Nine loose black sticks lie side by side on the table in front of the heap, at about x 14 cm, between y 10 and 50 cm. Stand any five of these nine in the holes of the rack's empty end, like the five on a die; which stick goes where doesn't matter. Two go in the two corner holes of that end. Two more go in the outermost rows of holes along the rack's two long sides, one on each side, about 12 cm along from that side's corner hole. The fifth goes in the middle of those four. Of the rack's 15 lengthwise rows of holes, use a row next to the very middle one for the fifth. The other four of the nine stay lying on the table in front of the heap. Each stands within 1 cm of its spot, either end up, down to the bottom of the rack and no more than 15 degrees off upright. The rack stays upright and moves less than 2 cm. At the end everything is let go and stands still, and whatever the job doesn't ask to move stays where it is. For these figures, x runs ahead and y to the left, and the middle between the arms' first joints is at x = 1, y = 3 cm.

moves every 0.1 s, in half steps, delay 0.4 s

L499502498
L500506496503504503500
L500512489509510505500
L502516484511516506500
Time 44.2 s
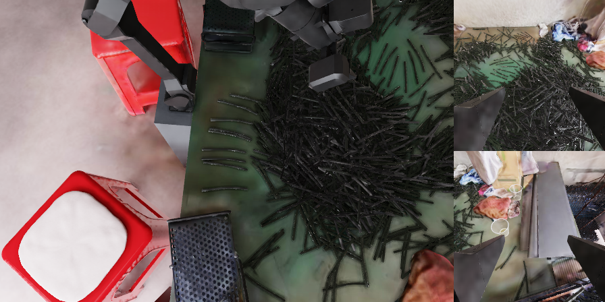C575 R543624158575566492490499401086 L558621323578563493491500400087

L502522478514520509500
L501526474517524510500
L499532470520530512500
L498538467520534513500
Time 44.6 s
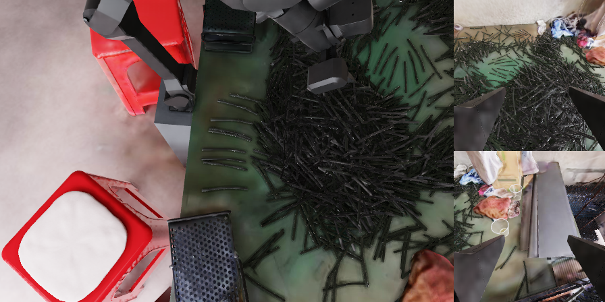C575 R543624158575566492490499401086 L558623322576565492487503401086

L495542461524538516500
L495544459526544516500
L491546456526548516500
L488548453524552518500
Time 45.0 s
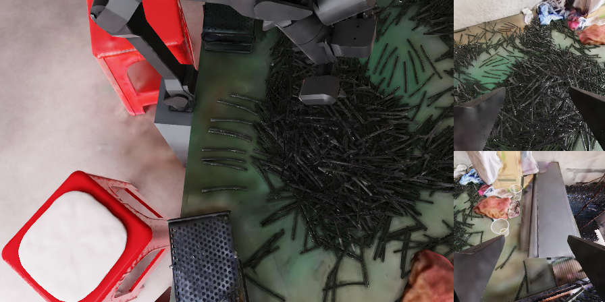C575 R543624158575566492490499401086 L558629317569572487469513406086

L483550451524556518500
L479552452524558516500
L476554451524562516500
L472554451522564517500
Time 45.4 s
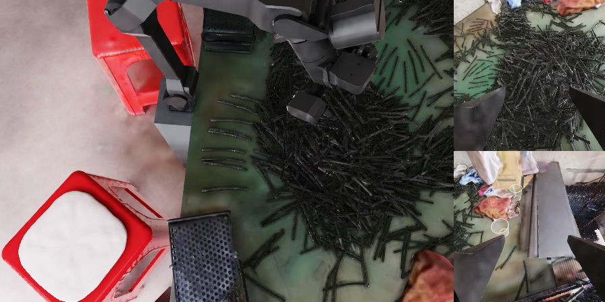C575 R543624158575566492490499401086 L557638308554582480440521423086

L468552450520566518500
L464550452517570517500
L460548453515570516500
L456548455513570516500
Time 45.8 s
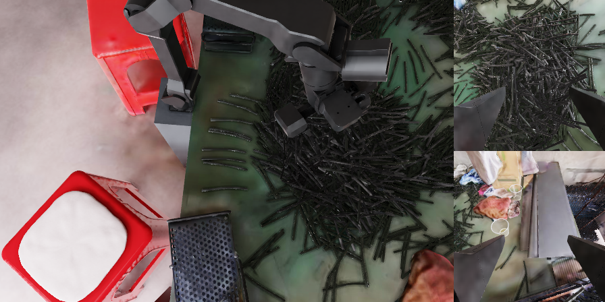C575 R543624158575566492490499401086 L552648299534591475412521458086

L455546456509570518500
L452544459507570519500
L450542461503568518500
L450538466501568519500
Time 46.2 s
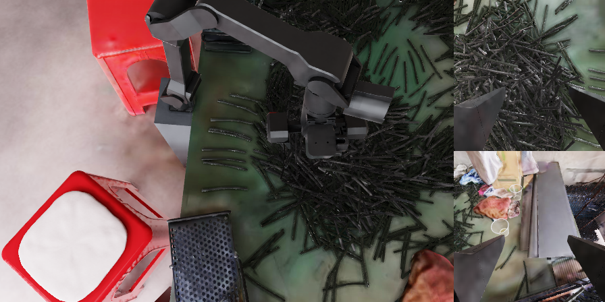C575 R543624158575566492490499401086 L544658289510596474401512505086

L451536468499566520500
L450532470497562519500
L449530475495560519500
L452526476493556520500
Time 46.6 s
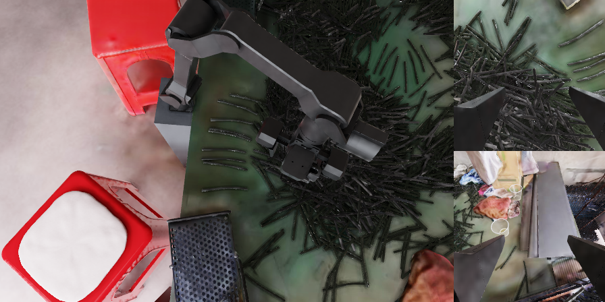C575 R543624158575566492490499401086 L535667281485597479414498551086

L453526480493552520500
L456522481492548518500
L457518485490546517500
L460516486490542517500
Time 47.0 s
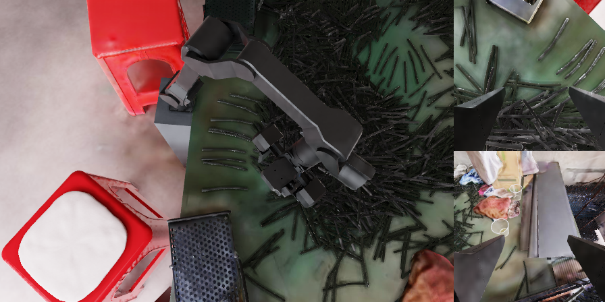C575 R543624158575566492490499401086 L525674276465593486444491582086

L465514488491536516500
L470512490493532516500
L474510493492526514500
L478508494492522512500
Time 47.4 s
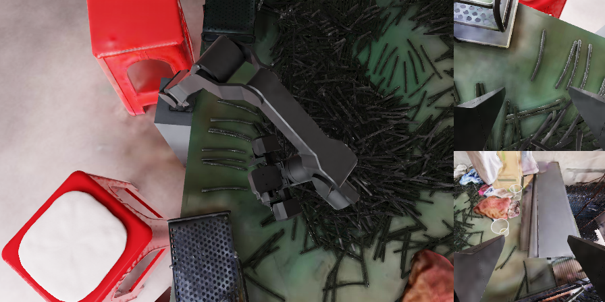C575 R543624158575566492490499401086 L516678272450586494474491596086

L481506495493518509500
L488504496496512506500
L493502498497506503500
L497500499
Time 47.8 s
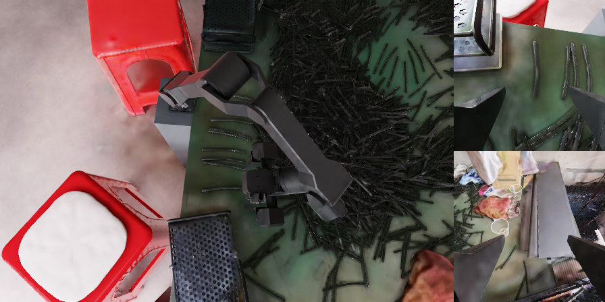C575 R543624158575566492490499401086 L510680270441580501495495600086

hold
hold
hold
hold
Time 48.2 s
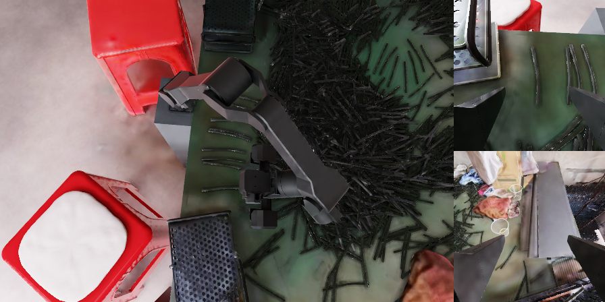C575 R543624158575566492490499401086 L508681270438578503503498600086

L501502502500502500460
L503506501501502502460
L503508501501502502460
L504508500500502500469
L503508501500502500491
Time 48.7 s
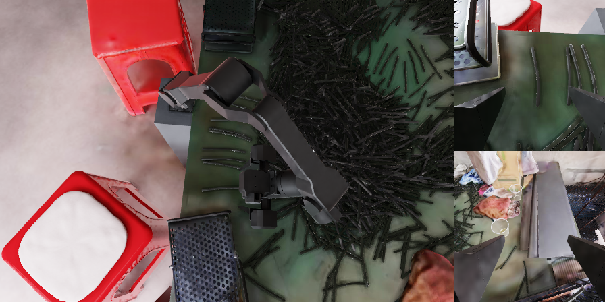C575 R543624158575566492490499401086 L508681270437578503503498600079

L503510503
L503510503
L503510503
L503508503501502502500
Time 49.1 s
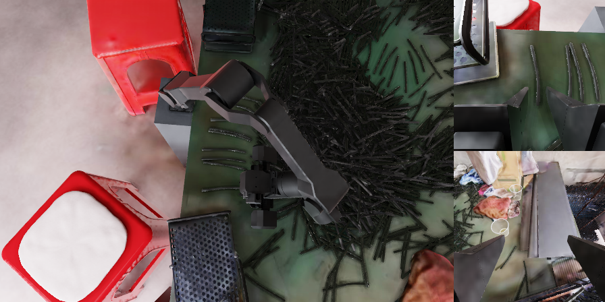C575 R543624158575566492490499401086 L508683270437577504504498600020

L503508501
L503510501
L503508503500502500500
L503510501
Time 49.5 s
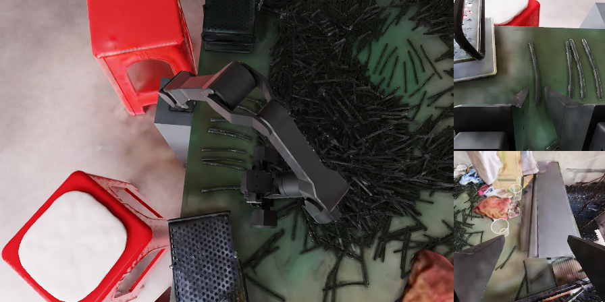C575 R543624158575566492490499401086 L509684270437577504505498600020

L500508500
L500508500
L501510502
L500510500
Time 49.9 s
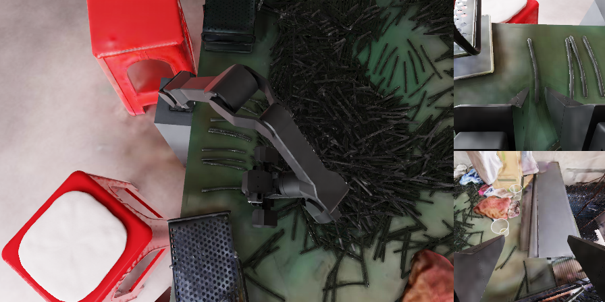C575 R543624158575566492490499401086 L509686271436577505506498600020

L500510500
L500500500
L500500500
L500500500
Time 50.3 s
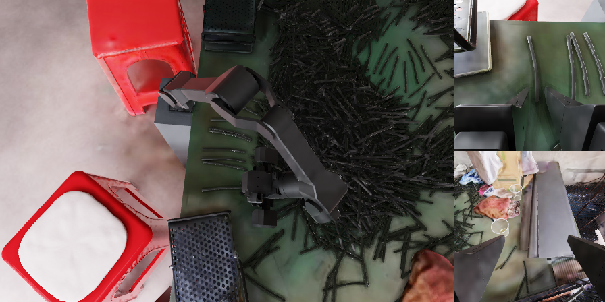C575 R543624158575566492490499401086 L509688271436577505506498600020

L500498500
hold
hold
hold
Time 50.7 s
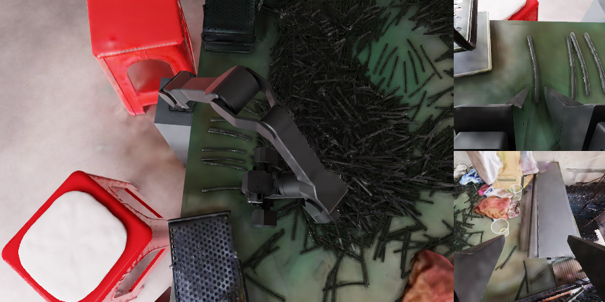C575 R543624158575566492490499401086 L509688271436577505506498600020

L500498500499500498480
L503498501499500498480
L501500502500500500494
hold
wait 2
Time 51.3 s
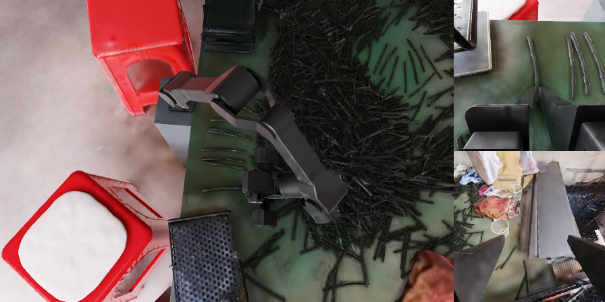C575 R543624158575566492490499401086 L509687271436577505506498600004

hold
L496476495499500498498
L492454490497502497498
L490440485492512484498
L486440482487518473498
L486442482485522467498
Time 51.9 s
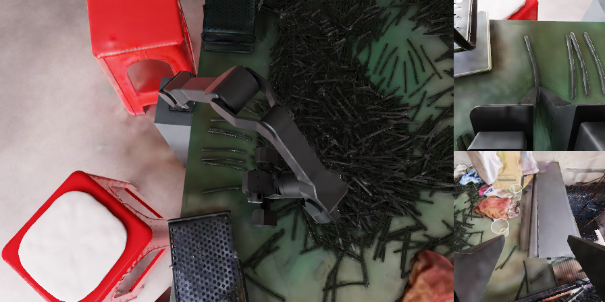C575 R543624158575566492490499401086 L509687271436577505506498600002

L486444482484522470498
L486444480484522470498
L485442478483522468498
L485444478485522467498
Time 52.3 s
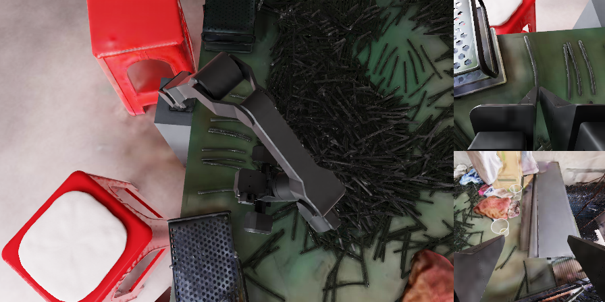C575 R543624158575566492490499401086 L507676268447585505515504599002

L485444478485522467498
L485444478485522467498
L485442478483522468498
L484442476483522468498
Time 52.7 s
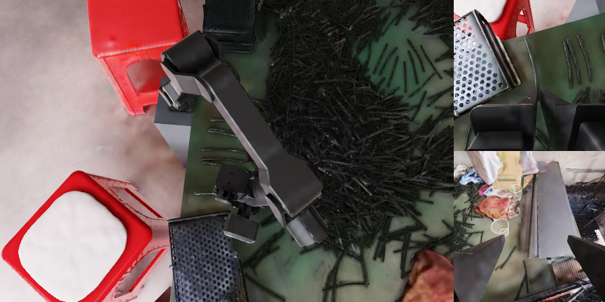C575 R543624158575566492490499401086 L504664263467594502532509594002

L484442476483522468498
L484444476485522467498
L484444476485522467498
L484442476483522468498
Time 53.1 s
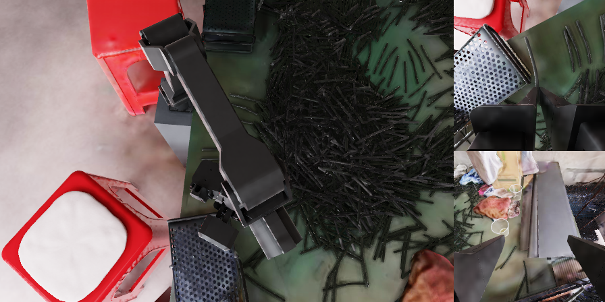C575 R543624158575566492490499401086 L501653259488599495548510587002

L482442477483522468498
L482442477485522467498
L483442474485522467498
L490464485490514480498
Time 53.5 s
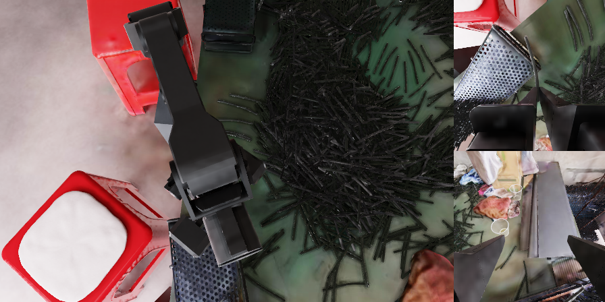C575 R543624158575566492490499401086 L498642254509598484563507577002

L496488495495504493498
hold
hold
hold
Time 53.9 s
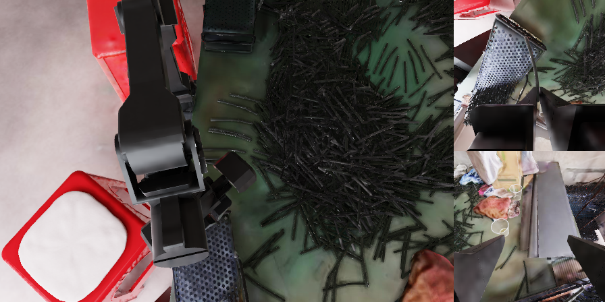C575 R543624158575566492490499401086 L495631249526592472575499566002

hold
L502502495499502498498
L506506483495506493498
L512510465491510488498
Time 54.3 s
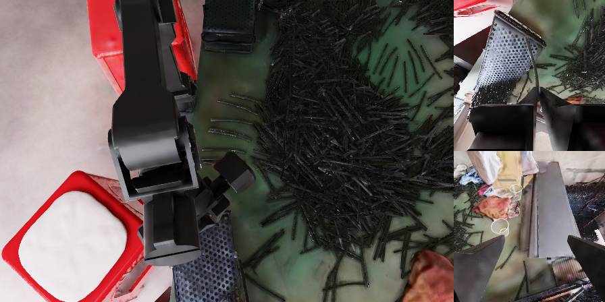C575 R543624158575566492490499401086 L494631249527592471576499566002

L517514450489514483498
L518514441485516478498
L518516437483518474498
L517514435483518472498
L517512440485518472498
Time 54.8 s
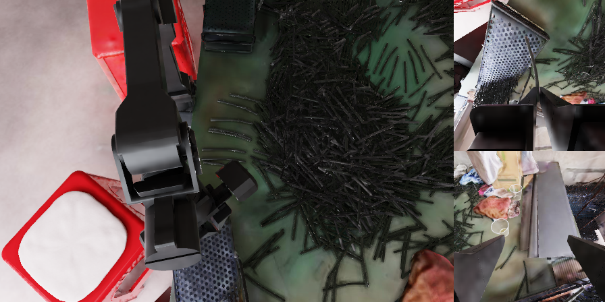C575 R543624158575566492490499401086 L496632244530589465579498562002

L517512446485514472498
L515508456485512474498
L510506466489510477498
L508504476492506484498
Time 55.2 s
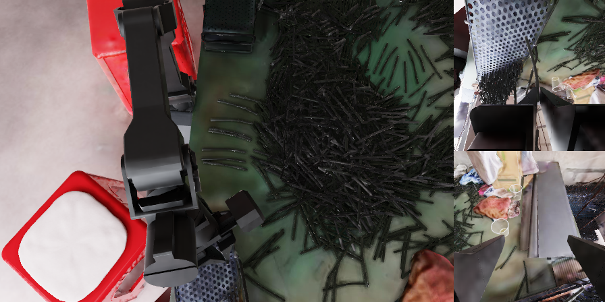C575 R543624158575566492490499401086 L500635232539578451585490552002

L503502486496504489498
L502500495
hold
hold
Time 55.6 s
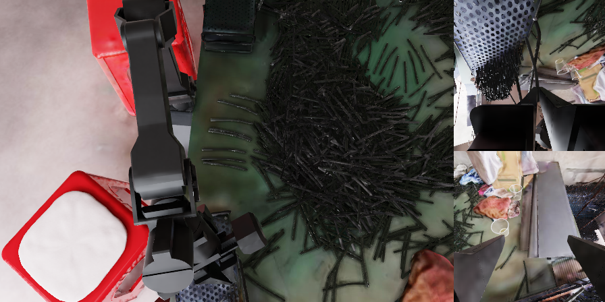C575 R543624158575566492490499401086 L502637223546566441587480546002

hold
hold
L500504500
L497508499
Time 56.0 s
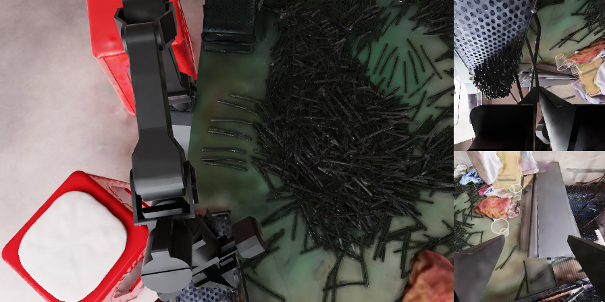C575 R543624158575566492490499401086 L502637222548563439586478545002

L498510501
L497510499
L497510499499502498498
L498508501
L498508501
L498506501
L500508500
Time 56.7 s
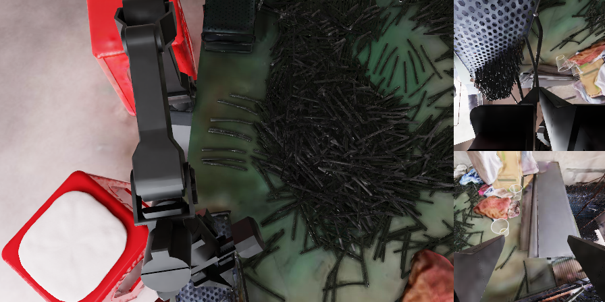C575 R543624158575566492490499401086 L502639222548563439587477545002

L500508500
L500510500
L502510499
L500510500
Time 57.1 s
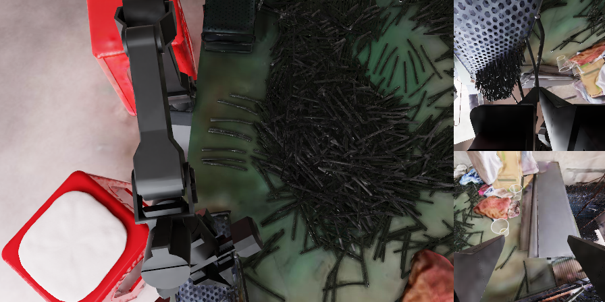C575 R543624158575566492490499401086 L502641222548563439587477544002

L500508500
L500508500
L500510500
L500510500
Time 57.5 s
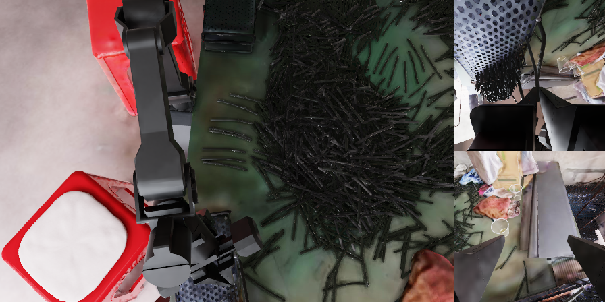C575 R543624158575566492490499401086 L502642222548563438587477544002

L500510500
L500512500
L500512500
L500510500
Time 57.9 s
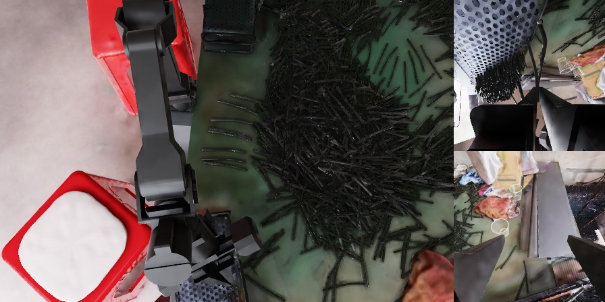C575 R543624158575566492490499401086 L502644222548563438587477544002

L499508498
L499508498
L500508500
L501510502
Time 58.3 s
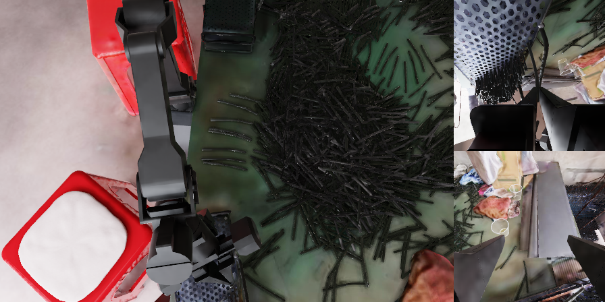C575 R543624158575566492490499401086 L502646222548563438587477544002

L500510500
L500510500
L500510500
L500512500
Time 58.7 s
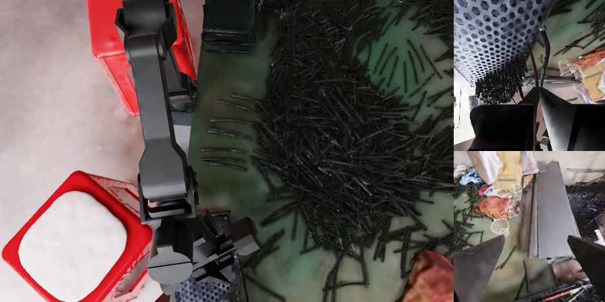C575 R543624158575566492490499401086 L502648222548563439587477544002

L500508500
L500508500
L500508500
L502510499
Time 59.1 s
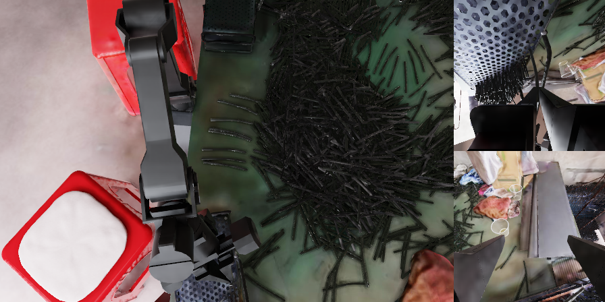C575 R543624158575566492490499401086 L502649222548563438587477544002

L500510500
L500510500
L500510500501500502498
L500510500
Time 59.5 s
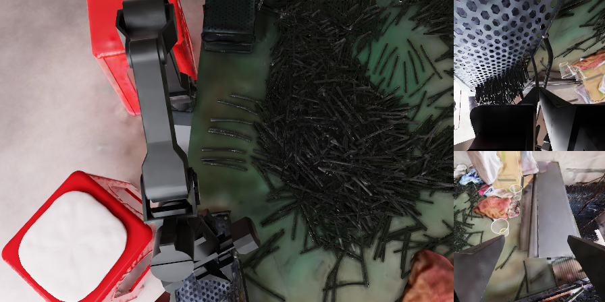C575 R543624158575566492490499401086 L502651222548563438587477544002

L499510498
L500510500
L500510500499498503498
L500510500
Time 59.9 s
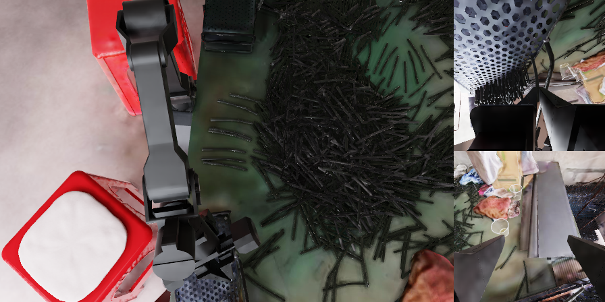C575 R543624158575566492490499401086 L502653222548563439587477544002

L500508500
L500508500
L500510500
L502512499499498503498
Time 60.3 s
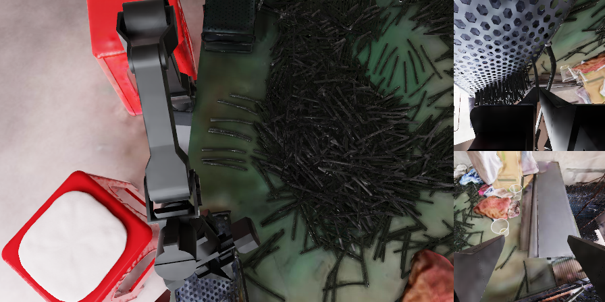C575 R543624158575566492490499401086 L502655222548563439587478545002

L502510499
L501510502499496503498
L501510502
L501512502
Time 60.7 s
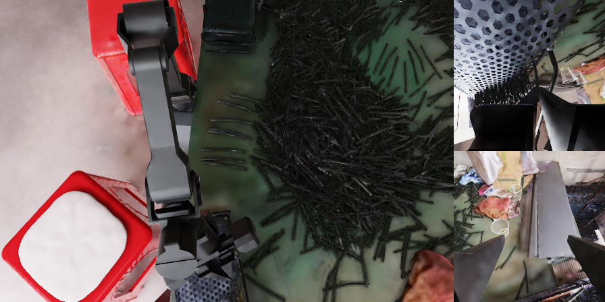C575 R543624158575566492490499401086 L502656222548563439587479545002

L500510500501498502498
L502510499
L502508499499498503498
L500510500
